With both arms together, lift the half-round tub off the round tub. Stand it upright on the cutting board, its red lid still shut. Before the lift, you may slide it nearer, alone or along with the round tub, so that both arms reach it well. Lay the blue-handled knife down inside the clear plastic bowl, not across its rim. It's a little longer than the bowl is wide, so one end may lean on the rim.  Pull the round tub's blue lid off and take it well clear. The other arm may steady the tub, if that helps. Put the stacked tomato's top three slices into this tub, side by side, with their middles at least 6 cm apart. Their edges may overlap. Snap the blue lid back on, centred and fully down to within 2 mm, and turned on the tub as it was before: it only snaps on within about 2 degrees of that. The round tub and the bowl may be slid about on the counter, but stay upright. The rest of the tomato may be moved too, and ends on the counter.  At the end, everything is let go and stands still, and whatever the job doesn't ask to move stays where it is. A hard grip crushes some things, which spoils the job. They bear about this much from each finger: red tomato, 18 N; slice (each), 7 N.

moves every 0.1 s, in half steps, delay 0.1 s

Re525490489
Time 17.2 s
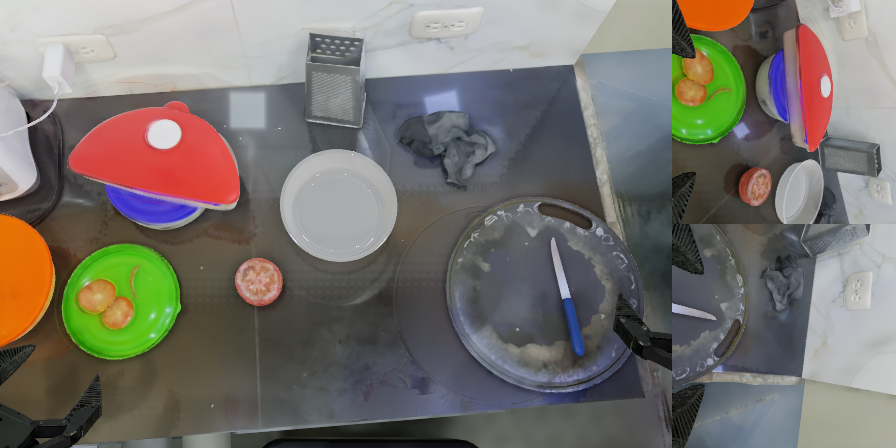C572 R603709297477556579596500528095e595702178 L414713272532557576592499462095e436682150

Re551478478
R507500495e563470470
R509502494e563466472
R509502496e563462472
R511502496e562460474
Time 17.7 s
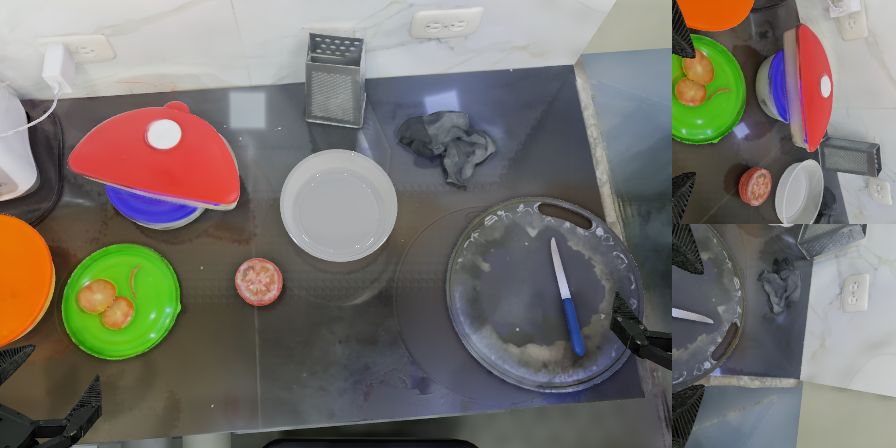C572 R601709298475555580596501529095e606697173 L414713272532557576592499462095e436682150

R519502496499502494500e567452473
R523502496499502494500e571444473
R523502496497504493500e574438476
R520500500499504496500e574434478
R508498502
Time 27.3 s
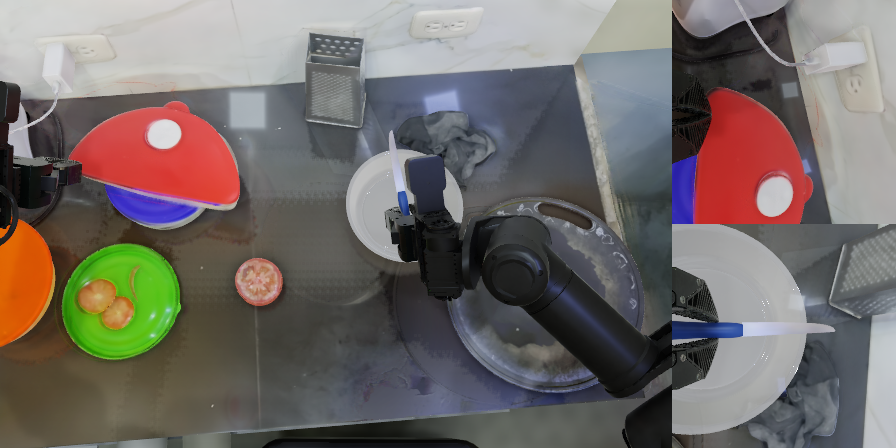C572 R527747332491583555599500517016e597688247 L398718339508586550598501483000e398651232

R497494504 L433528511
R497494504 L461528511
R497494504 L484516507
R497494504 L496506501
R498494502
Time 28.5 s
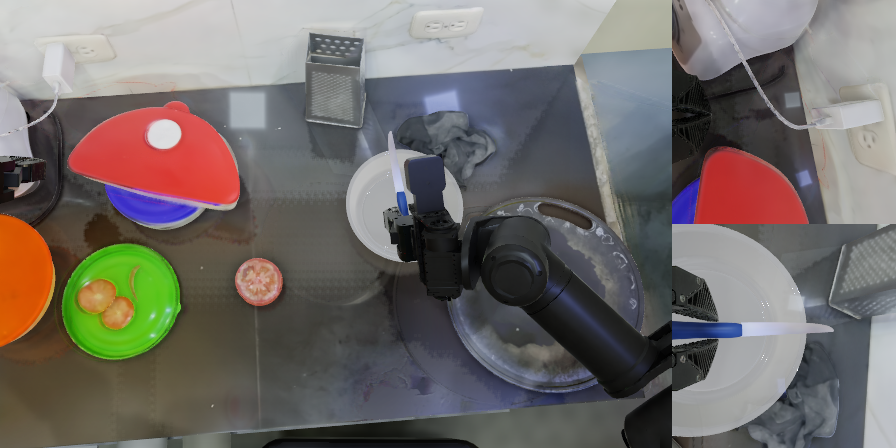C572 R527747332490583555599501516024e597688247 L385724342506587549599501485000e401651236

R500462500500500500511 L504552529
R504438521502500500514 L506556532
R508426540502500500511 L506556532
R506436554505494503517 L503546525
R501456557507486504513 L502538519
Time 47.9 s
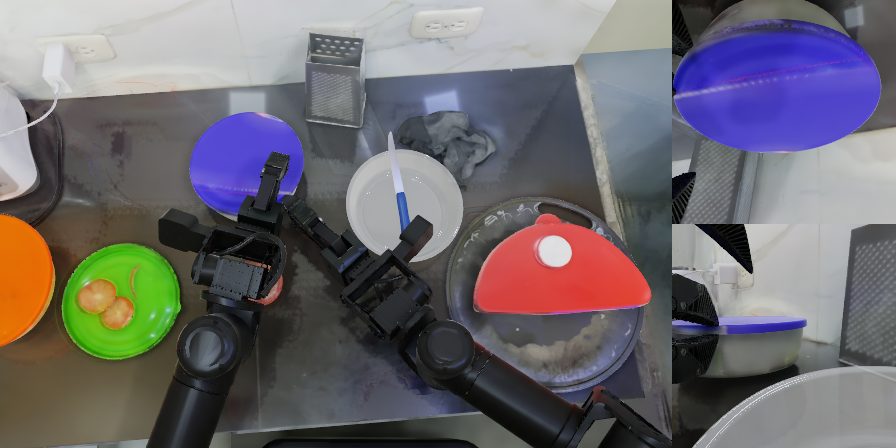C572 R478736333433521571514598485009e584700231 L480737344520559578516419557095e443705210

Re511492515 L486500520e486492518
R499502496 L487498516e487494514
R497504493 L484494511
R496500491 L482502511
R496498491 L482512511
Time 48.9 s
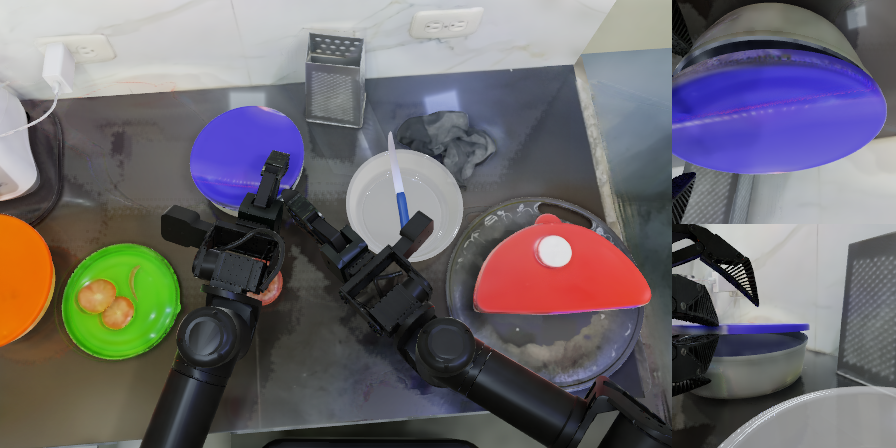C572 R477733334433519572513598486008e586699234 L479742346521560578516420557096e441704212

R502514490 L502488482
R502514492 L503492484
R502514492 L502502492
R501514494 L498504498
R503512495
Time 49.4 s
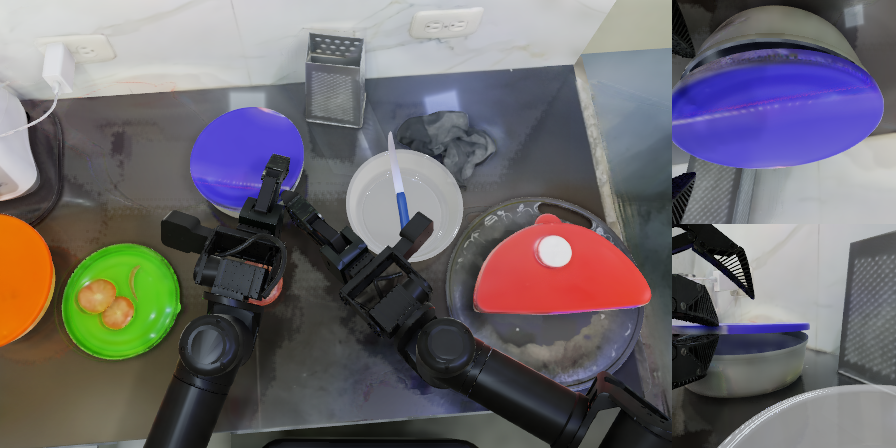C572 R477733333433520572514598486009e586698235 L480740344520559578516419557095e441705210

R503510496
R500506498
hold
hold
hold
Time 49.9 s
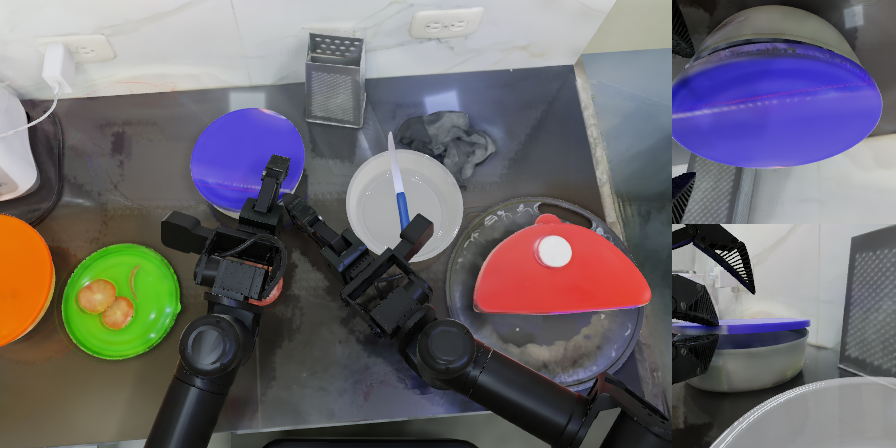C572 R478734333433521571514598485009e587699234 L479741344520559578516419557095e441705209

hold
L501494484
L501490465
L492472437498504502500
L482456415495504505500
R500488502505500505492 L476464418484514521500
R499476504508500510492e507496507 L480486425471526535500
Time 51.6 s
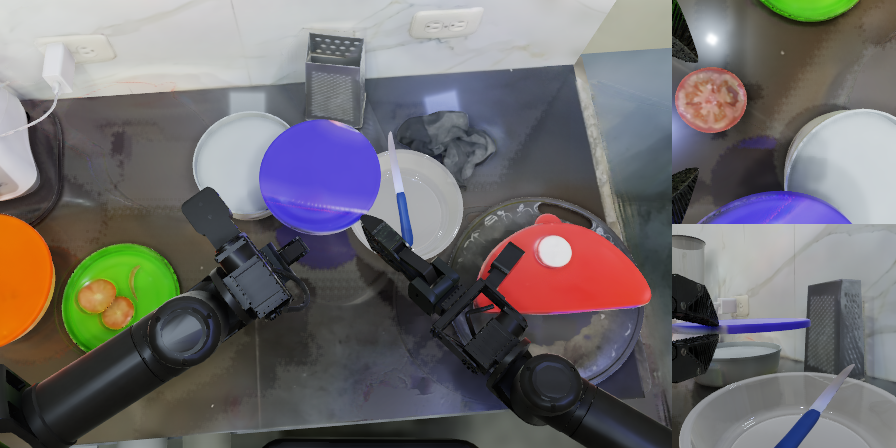C572 R511725320431511572507599492009e618693219 L471739301490597524581494558090e410674232

R601482465 L482526500498502508500
R598482467 L494508501
R583484472
R568486477e541460467 Le496480511
R535488487e521480478 Le496480511
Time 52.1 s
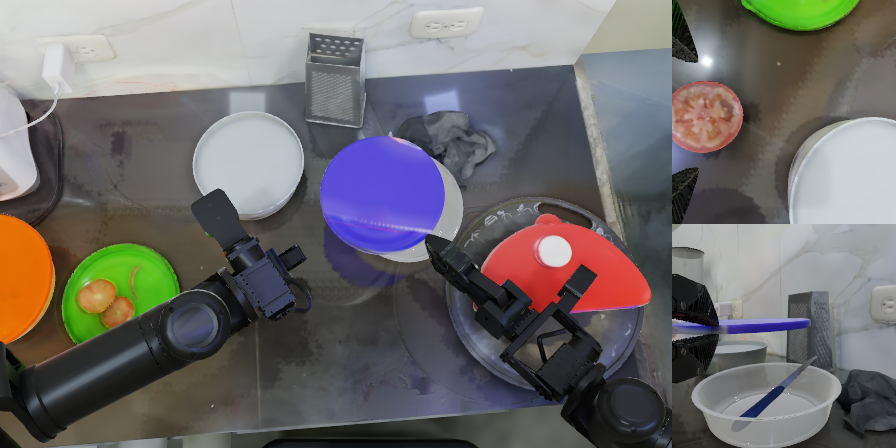C572 R533722312431511572507599491009e635681210 L468743301485597521582500557090e409668237

R515492497
R500490500
R499488504
R499488504
R499488504
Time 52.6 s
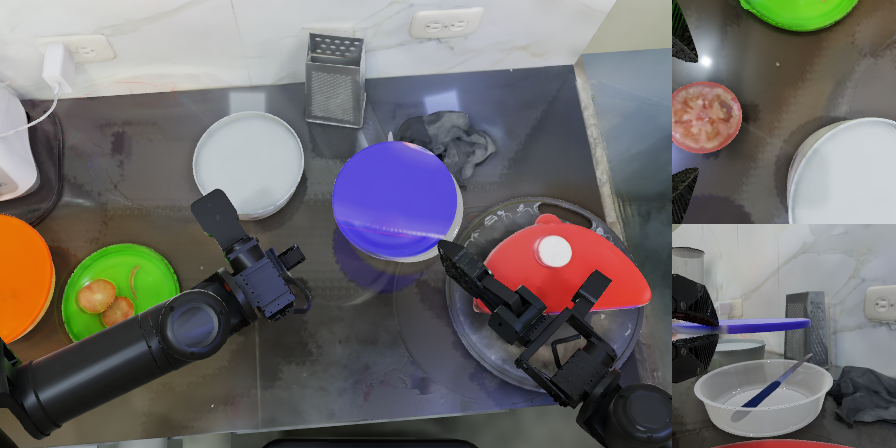C572 R536722311432512572508599491009e637679208 L468743301485596522583500556090e408667238

R500492502
R500496502
hold
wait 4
L502512502498500500495
L503522505498500500495
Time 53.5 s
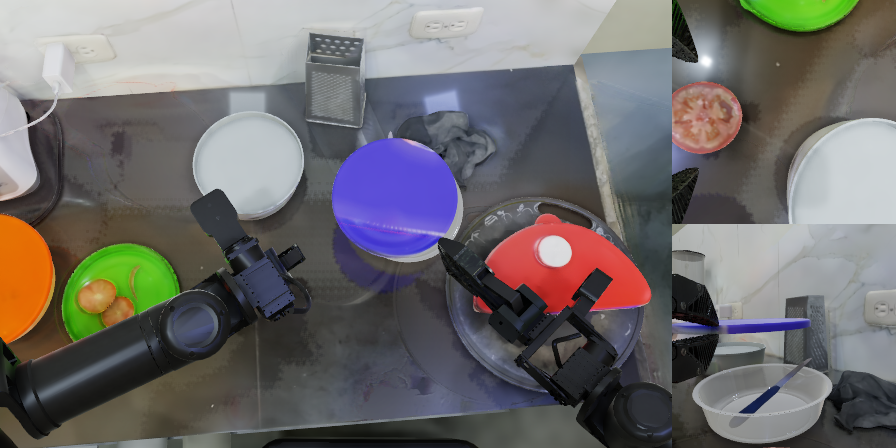C572 R536721311431511572507599492009e637679208 L467743301485597521582500557090e408666238

L503524505500502500495
L504522501500502500495
L502514498500500500495e502492509
L502506498500500500495e500490508
L498498502500500502495
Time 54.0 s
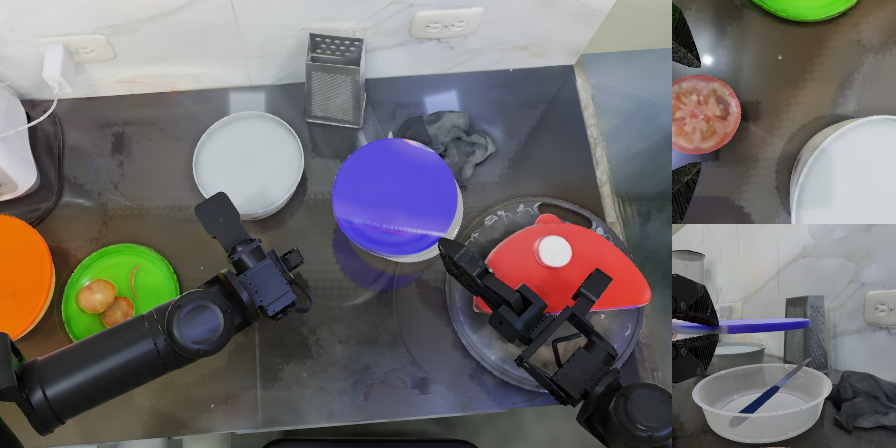C572 R536721311431511572507599492009e637679208 L468748301485597521583500556082e409667239

L498498500500500502495
L500500500500500500495
L502500500500500500495
L502500500500500500495
L500500500500500500495
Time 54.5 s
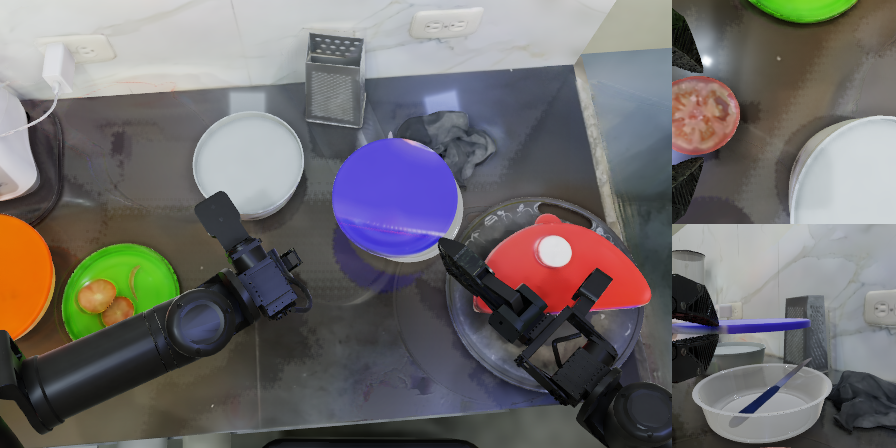C572 R536721311431511572507599492009e637679208 L468747302485597521583501556075e409666239

L500500500500500500495
L500500500500500500495
L500500500500500500495
L500500500500500500495
hold
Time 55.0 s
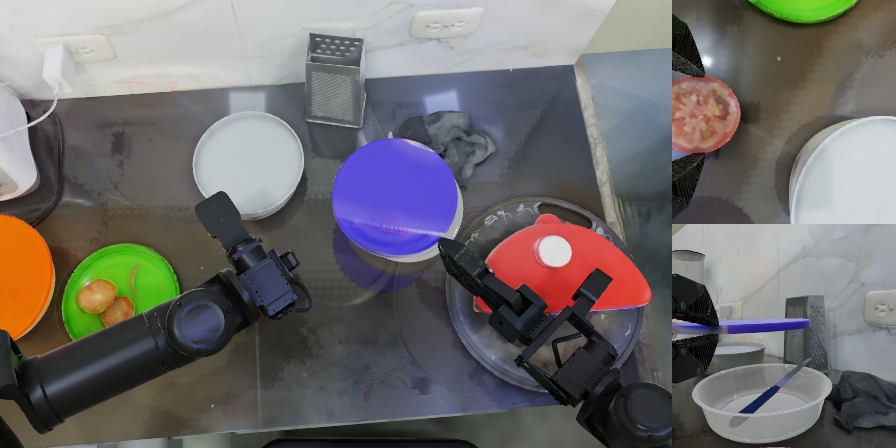C572 R536721311431511572507599492009e637679208 L468747301485597521583501556069e409666239

hold
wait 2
L500488500
L500476500
L500468502
L499466504
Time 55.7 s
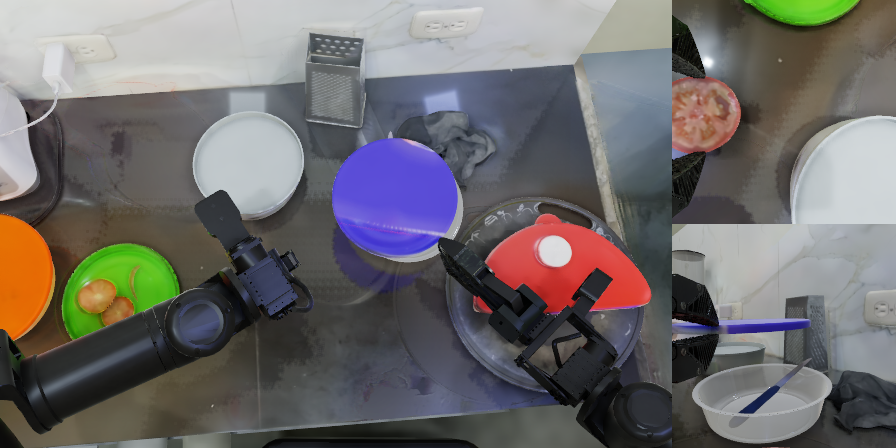C572 R536721311431511572507599492009e637679208 L468745301485597521583501556067e409665239

L499480504e495480507
L499492504e496484507
L496498501
hold
hold
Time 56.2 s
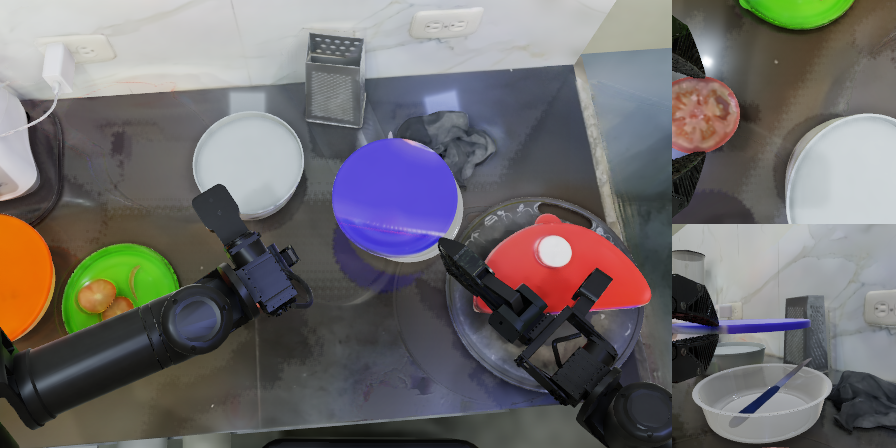C572 R536721311431511572507599492009e637679208 L468742302485597521583501556067e408663241

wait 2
L500486520
L500472543
L500468582504512501500
L502472602506524501500
L500482614506530501500
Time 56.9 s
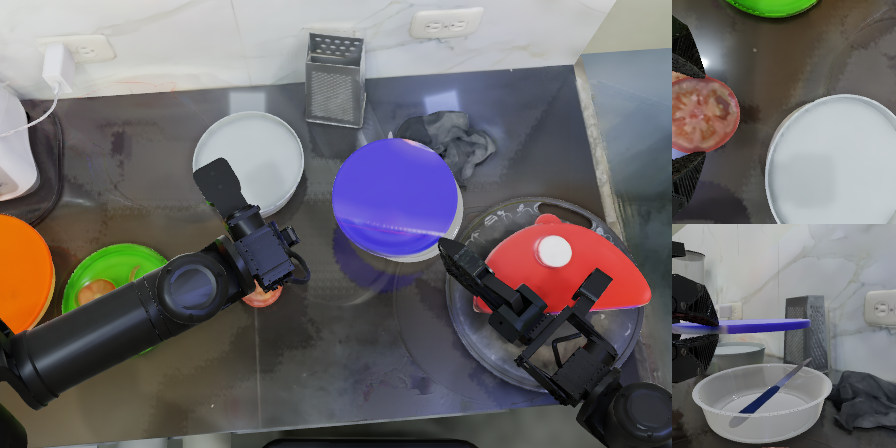C572 R536721311431511572507599492009e637679208 L468738311486597522586501551067e411660245

L499488616508536502500
L498494614508538502500e540470553
L496496611507538504500
L494496611507538504500
L496496611505538503500
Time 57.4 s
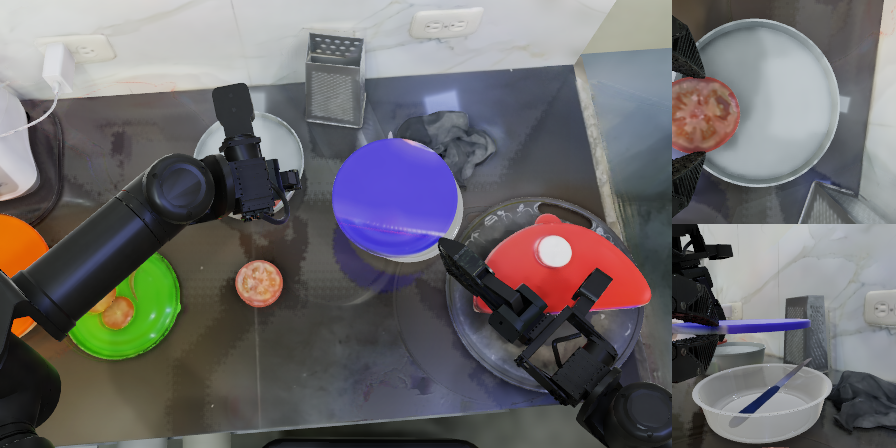C572 R536721311431511572507599492009e637679208 L469737339495595531598499518067e421654258

L495498605505536503500
L496500601507534504500
L494518562504520503500e573494535
L495530525501506504500
L502536502
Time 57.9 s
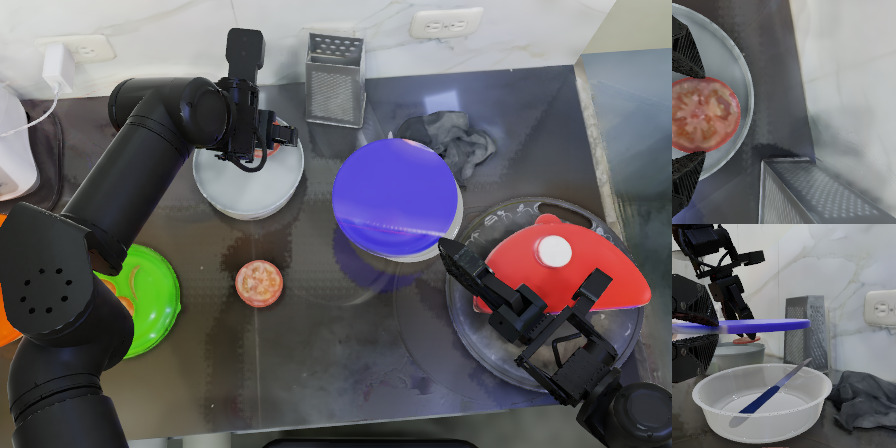C572 R536721311431511572507599492009e637679208 L468739361503593536600501490067e439648270

L504530499
L500518498498500500510
L502510498498500500510
L500504500500500500508
hold
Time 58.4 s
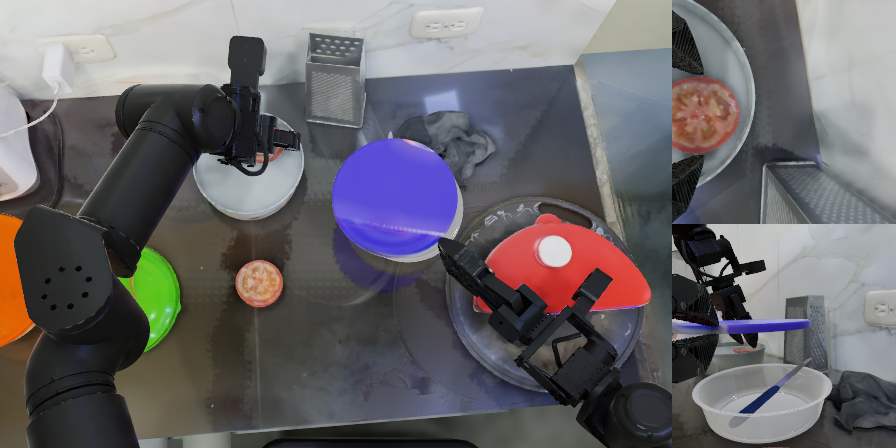C572 R536721311431511572507599492009e637679208 L469744361503593536600500491075e442651271

hold
hold
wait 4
L500480500
L500462500
L501450474500490500500
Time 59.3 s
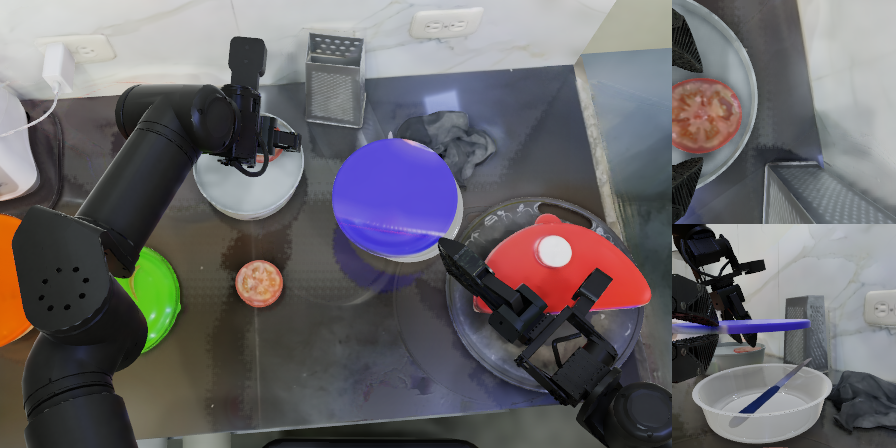C572 R536721311431511572507599492009e637679208 L468742361503594535600501490076e440651269

L503452444498480500500
L504478411497474495500
L507498395495470495500
L505512385493468496506e431558429
L509510385493468496506e444552432
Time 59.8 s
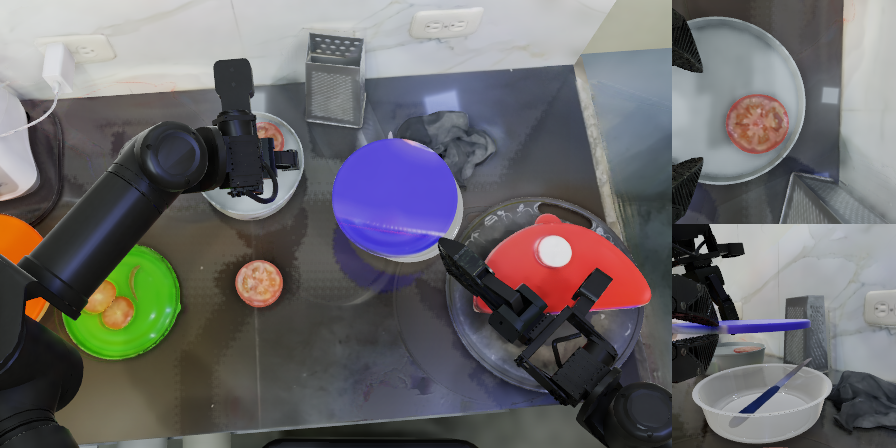C572 R536721311431511572507599492009e637679208 L467735343495594533599501514077e423656259

L509510384493466495507
L507508383495468497500
L507508383495468497500
L507508383493468496500
L506522399495472497500
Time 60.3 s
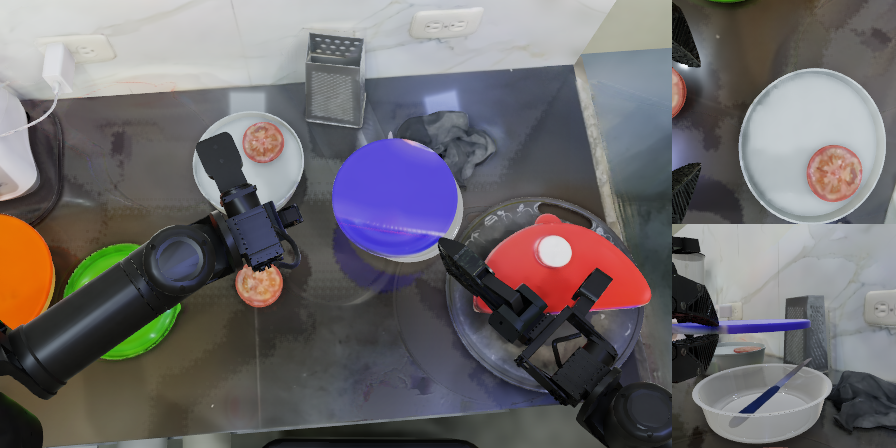C572 R536721311431511572507599492009e637679208 L467736315487596526589500545084e411664244

L505534415496476499500
L502542447494488499500e494504489
L505546476e500496502
L496524499
L498506500
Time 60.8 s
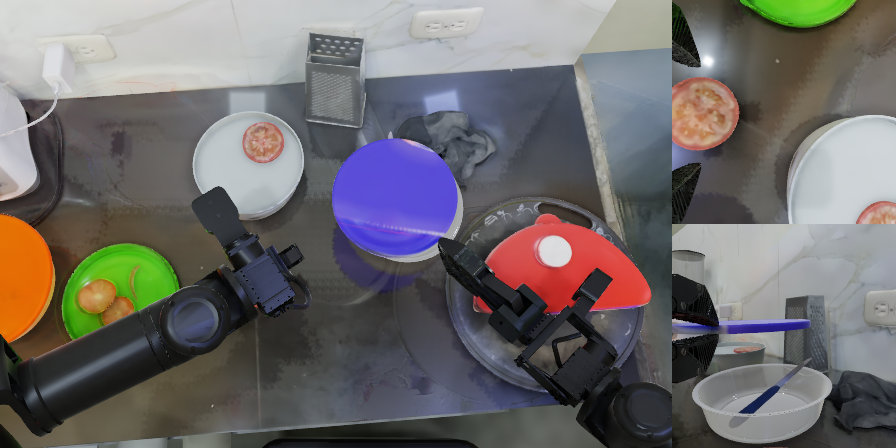C572 R536721311431511572507599492009e637679208 L468744301485597521583501556084e408667238

hold
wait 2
L502508500
L502518498
L503524496500500500495
L503526495500500500495
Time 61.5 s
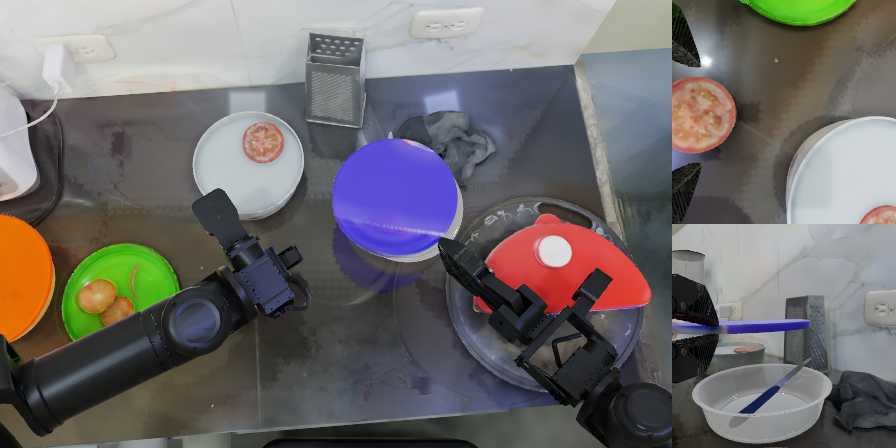C572 R536721311431511572507599492009e637679208 L467746302485597521583500556084e409667238

L503518495500500500495e503494507
L503508496500500500495e500492508
L500498500500500502495
L500498500500500500495
L502500500500500500495
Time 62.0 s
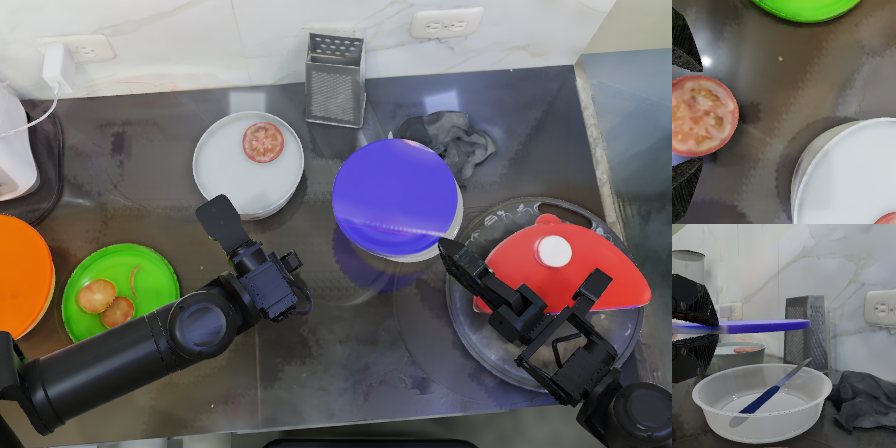C572 R536721311431511572507599492009e637679208 L468749301485597521582501557077e409667239

L502502500500500500495
L500502498500500500495
L500500500500500500495
hold
hold
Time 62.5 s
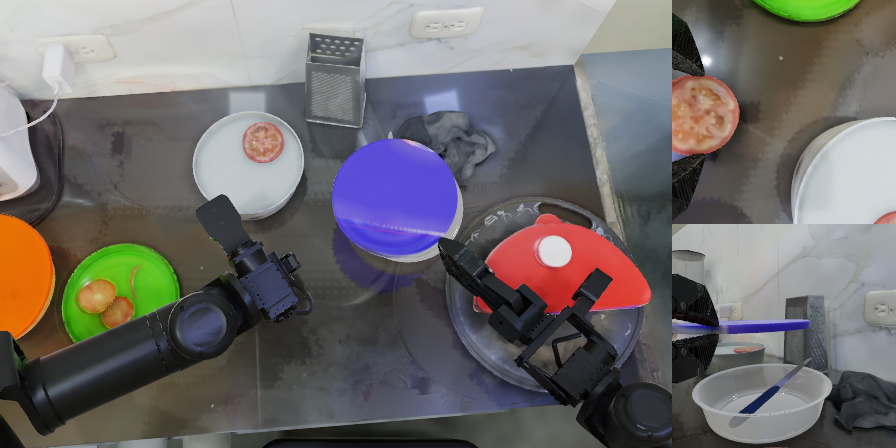C572 R536721311431511572507599492009e637679208 L468749301485597521582501557070e409666239

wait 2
L500488500
L500476500
L500468502
L499466504
L499478504e495480507
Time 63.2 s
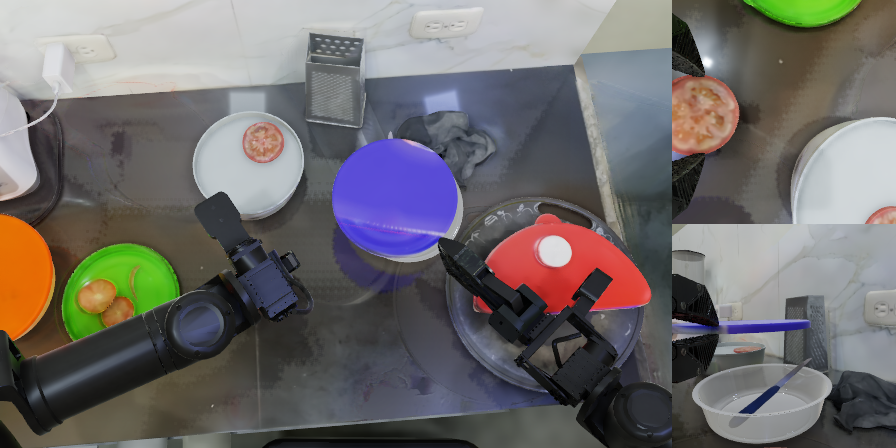C572 R536721311431511572507599492009e637679208 L468745301485597521583501556070e408665239

L499490504e496484507
L497496504
hold
hold
hold
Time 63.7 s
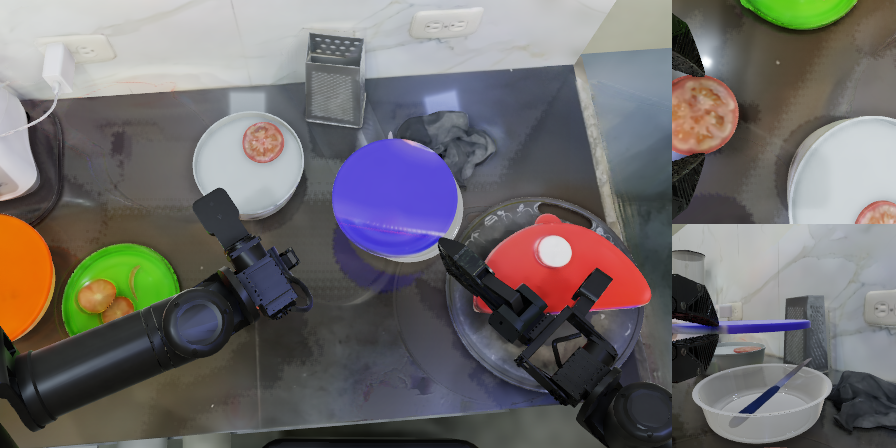C572 R536721311431511572507599492009e637679208 L468743301485596521583501556070e408663241

hold
L492482519
L486464538
L472458580502488500500
L465464603502476500500
L465478615502468500500
L465490613502464500500e547490558
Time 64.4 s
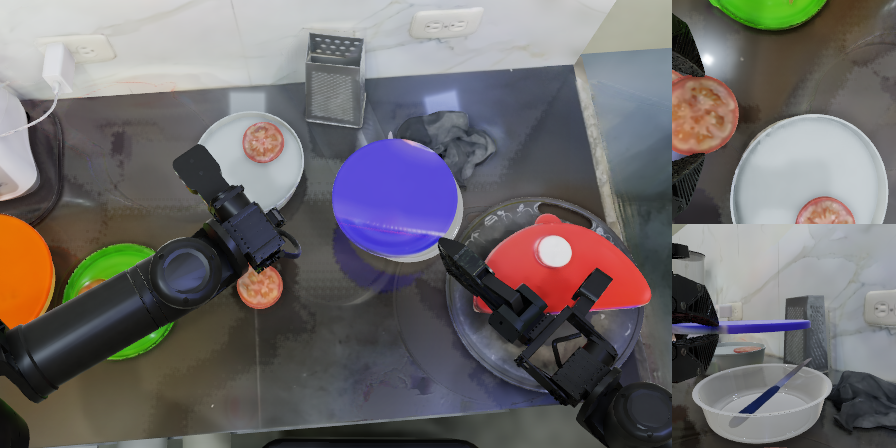C572 R536721311431511572507599492009e637679208 L462737316483597519576501565070e412660246

L464498611502460500500e555488560
L461496613502462500500
L464500609500464500500
L465504605500464500500
L480518569502476500500
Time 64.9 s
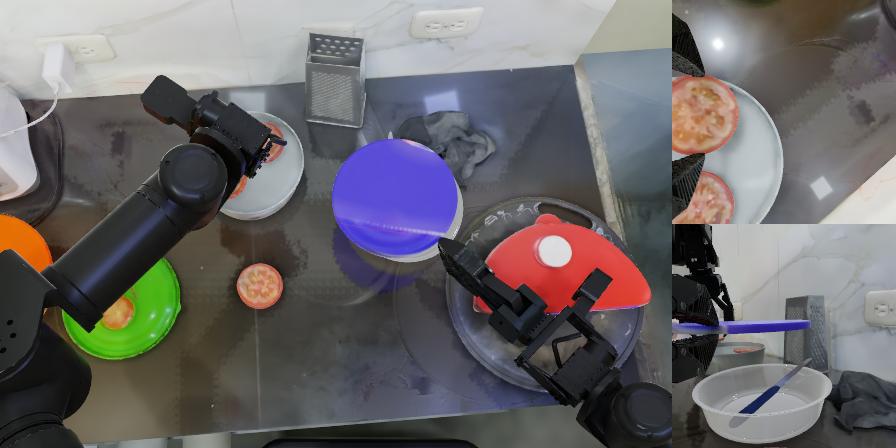C572 R536721311431511572507599492009e637679208 L453737343477597512551501586070e426659260

L491532533502488500500
L498536508
L500532498
L502518498498500500510e507492505
L502510498498502500510e503486507
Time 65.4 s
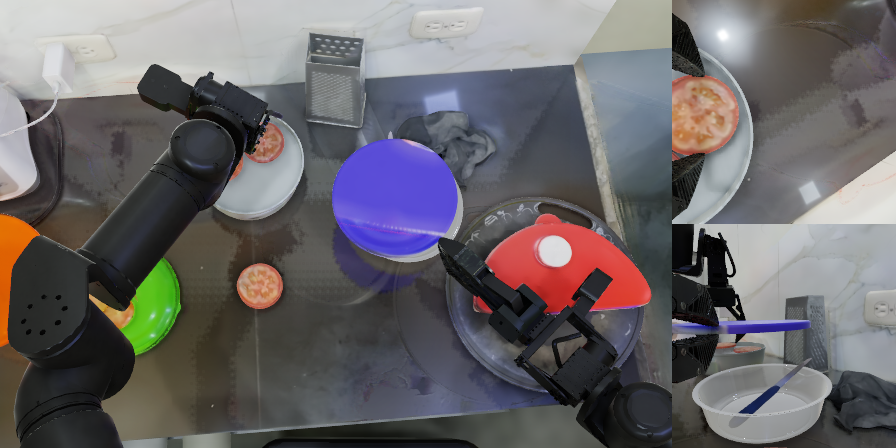C572 R536721311431511572507599492009e637679208 L451744350477597511543500590071e435660265

L497498504502502502508
hold
hold
hold
hold
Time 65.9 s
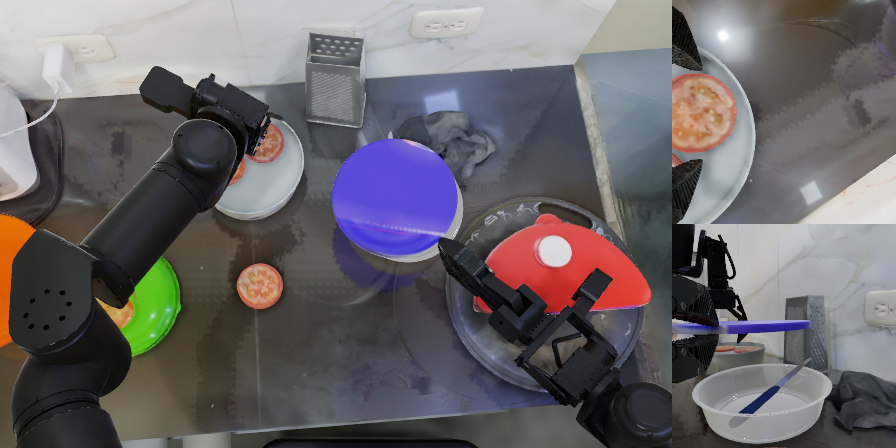C572 R536721311431511572507599492009e637679208 L451744350477597511544500590079e435658265

L500482500
L500464500
L508452479500506500500
L517450456500514500500
L528472430500522498500
L533492415500528498500
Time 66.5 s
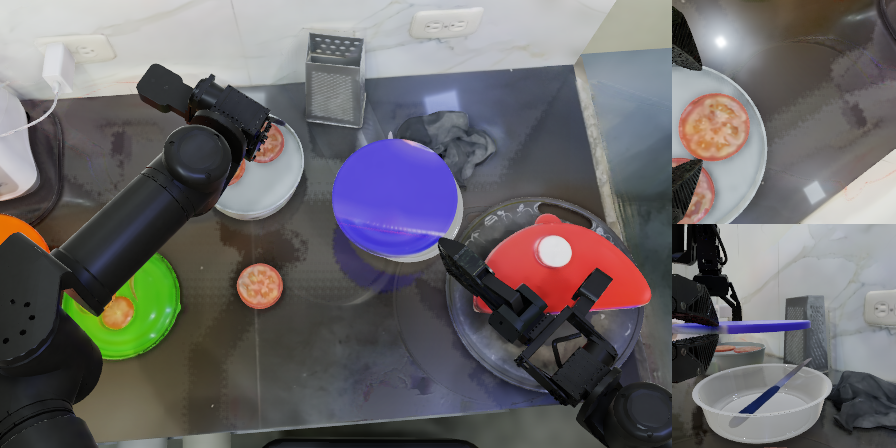C572 R536721311431511572507599492009e637679208 L453736344477597512549501587079e427656262

L536506401500530500500e437488457
L535508397500530500500e445484458
L535506397498530500506
L534504401498530500506
L536508399498530500507
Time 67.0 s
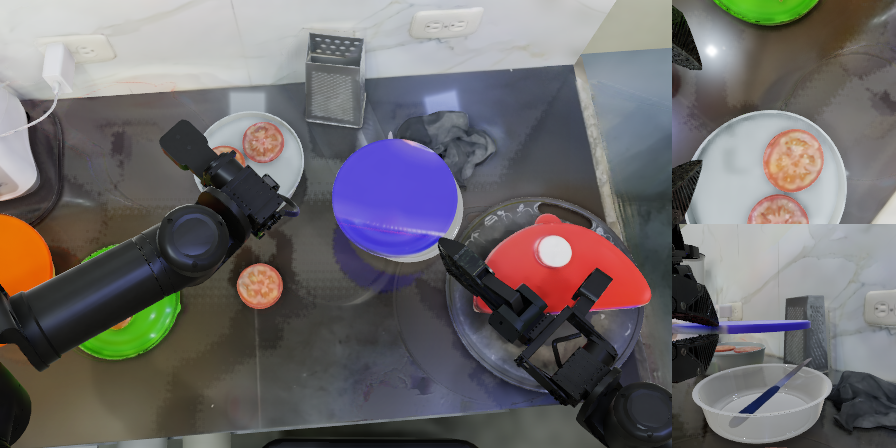C572 R536721311431511572507599492009e637679208 L461736320481597518570500572081e413654251

L534508399500530500500
L526528420498522500500
L520546441498516500500
L509550467498508500500
L504546482
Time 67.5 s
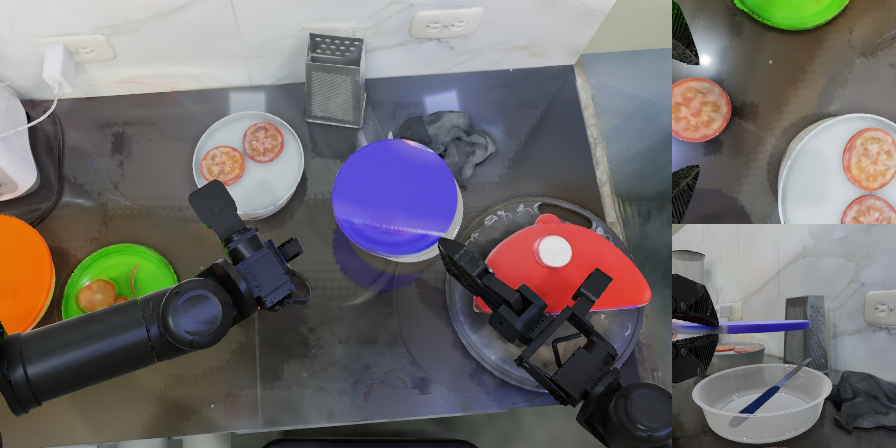C572 R536721311431511572507599492009e637679208 L468742302485596522583500556087e407655244

L499524496e506498509
L503510496e504494509
hold
L504498501
hold
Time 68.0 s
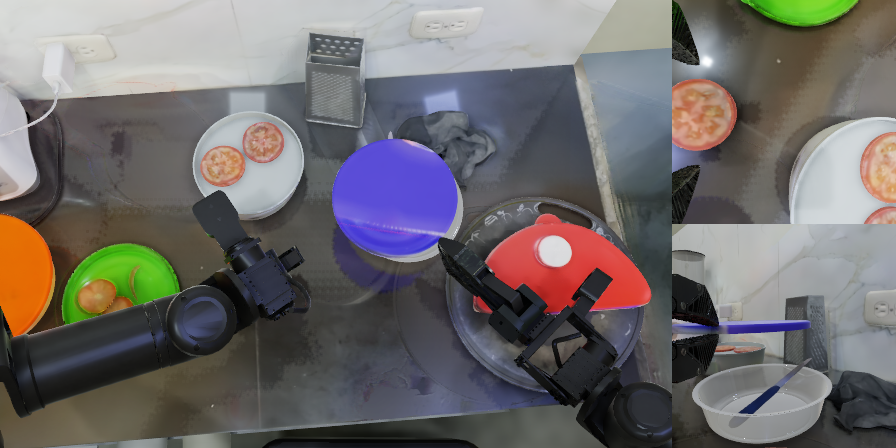C572 R536721311431511572507599492009e637679208 L468746301485597521583500556087e408656245

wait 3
L503512495500500500495
L504522491500500500495
L502524490500500502495
L499522496500500502495
L498512498500500500495
L498506498500500500495
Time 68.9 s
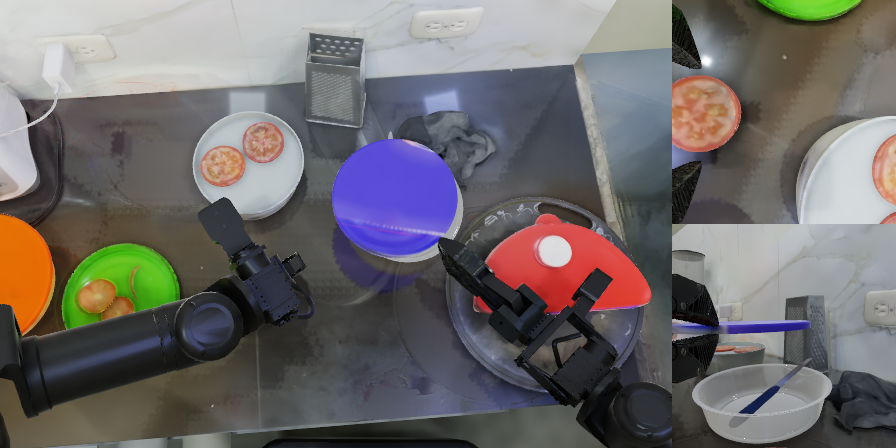C572 R536721311431511572507599492009e637679208 L468750300485597521583500556081e409657245

L498502500500500500495
L498502500500498500495
L498500500500498500495
L498500500500500500495
L498500500500500500495
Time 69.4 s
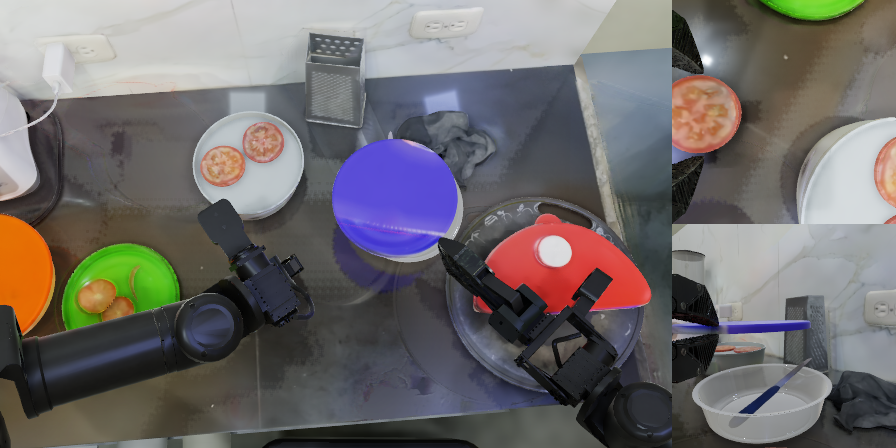C572 R536721311431511572507599492009e637679208 L468750300485597521583500556074e409657245

L498500500500500500495
L498500500500500500495
L500500502500500500495
hold
hold
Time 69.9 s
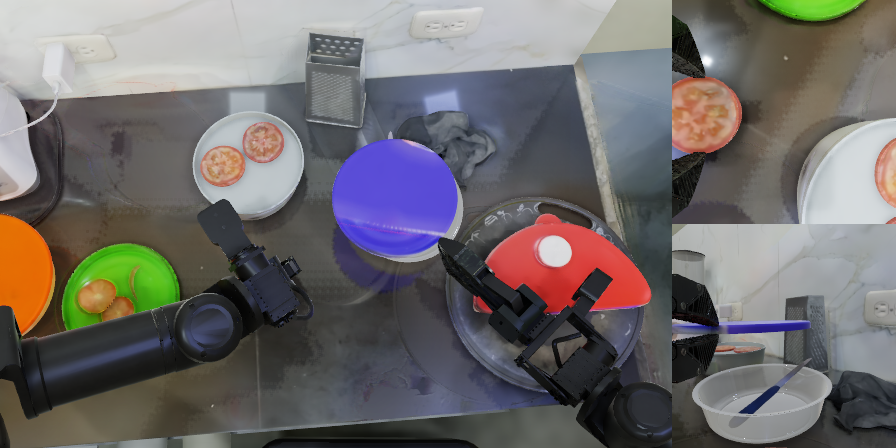C572 R536721311431511572507599492009e637679208 L468750300485597521583500556068e409657245

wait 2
L500488500
L500476500
L500468502e495476505
L500466502e495474507
L498478502
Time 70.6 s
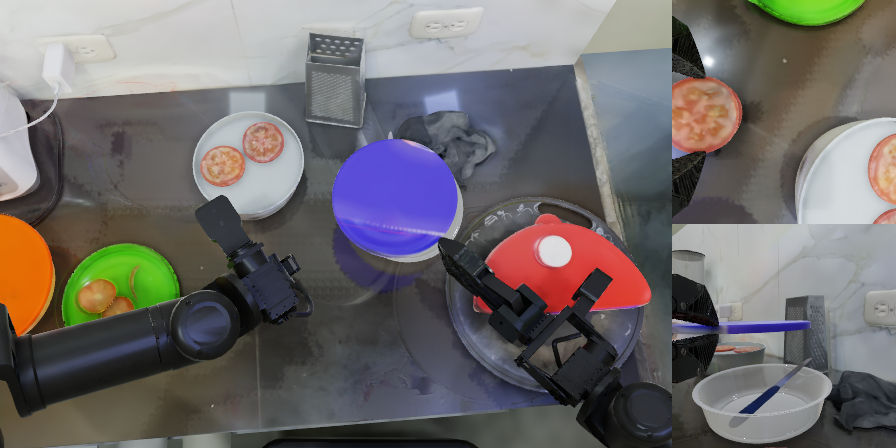C572 R536721311431511572507599492009e637679208 L468746300485597521583500556067e408655245

L498492502
hold
hold
L499478516
L498456532
L501452578
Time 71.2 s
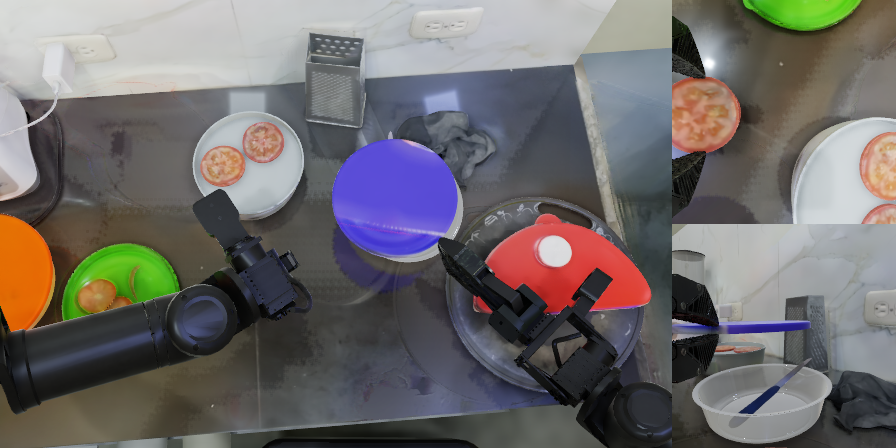C572 R536721311431511572507599492009e637679208 L468742301485597520583501556067e408652247

L503462607
L502478625
L502488625
L500498620
L501500618
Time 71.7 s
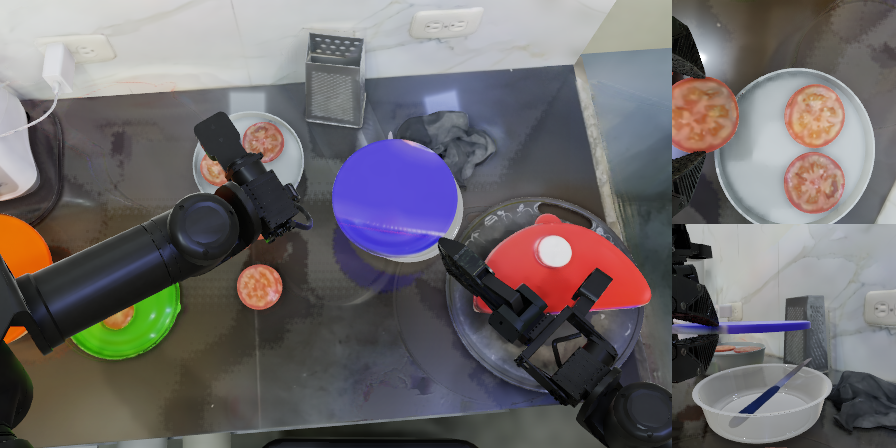C572 R536721311431511572507599492009e637679208 L468737327485597521583501556067e417649257

L500516580
L500532543
L498538512
L498534500
L500518498500500502510
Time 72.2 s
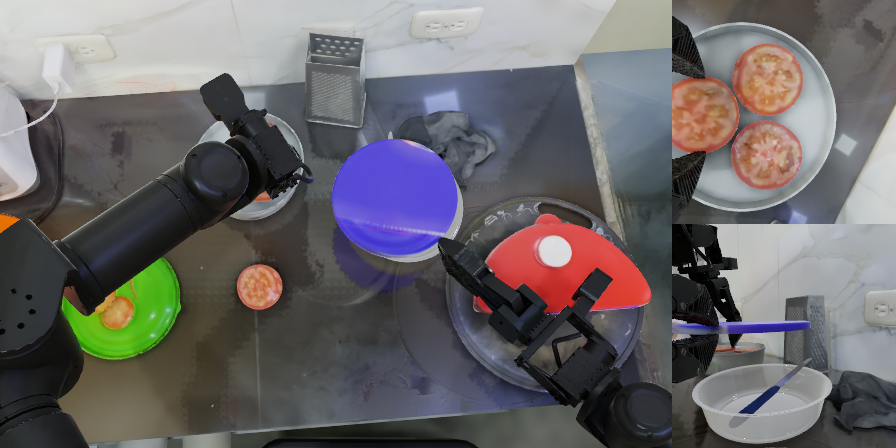C572 R536721311431511572507599492009e637679208 L468742341485597521583500556067e427651264

L502508498500500502509
L502502498500500500508
hold
hold
hold
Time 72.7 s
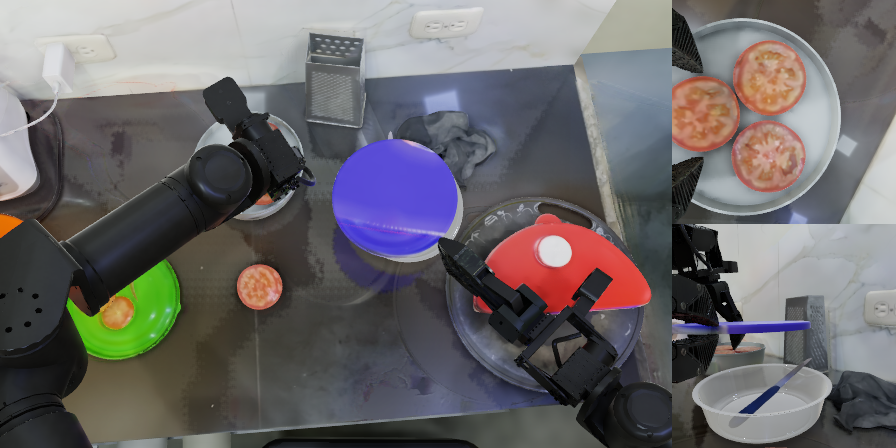C572 R536721311431511572507599492009e637679208 L469744341485597521583500556076e428651264

hold
L498488500
L498472500
R475502505 L496450507498500500500
R449506512 L497436516
R417508518498500502492 L485430536497500495483
R401510525496500499492 L474434548491500492483
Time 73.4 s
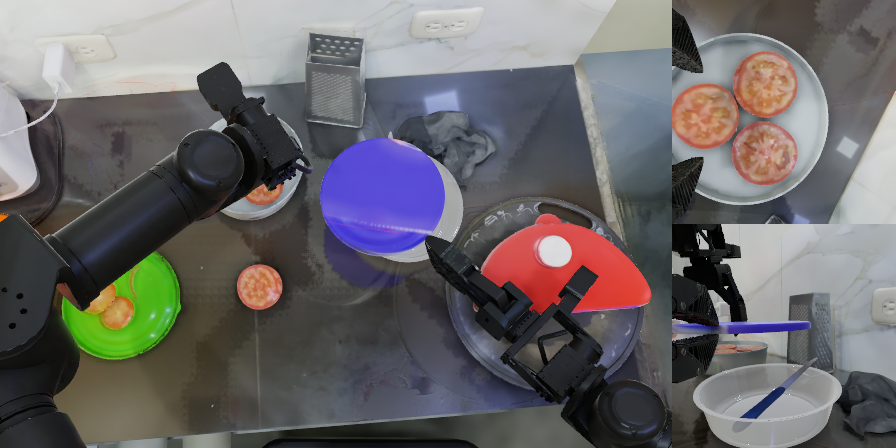C572 R528723313432512572508599491009e630685210 L467734342486597518583501556074e428647265

R391506527496498499492 L469442551493498493477
R390504529 L479452543497498495485
R392504529498500502492e407554526 L489474522498498498492
R391506527496500501492e402548523 L500488510
R394506528496500501492 L504496503
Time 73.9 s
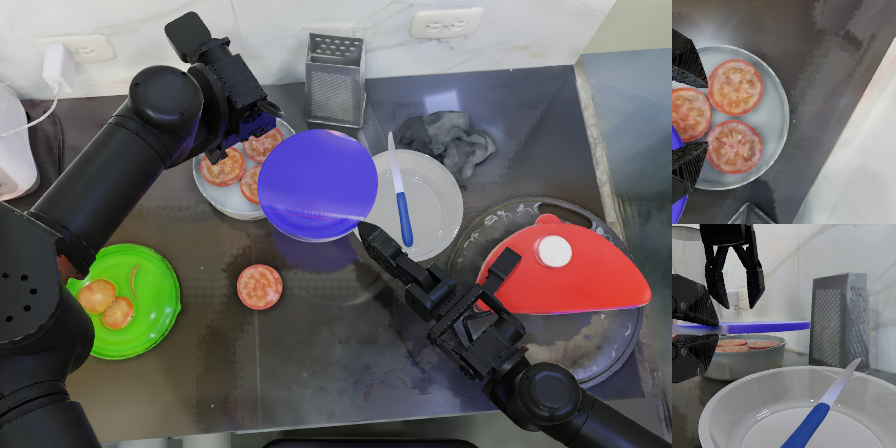C572 R504726319432516571510599488009e613696218 L462725350489598514582501557051e432643268

R398508531 L504498501
R411508537498498500492 L504498501
R422508544 L504496501
R437508549 L504496501
R444510548
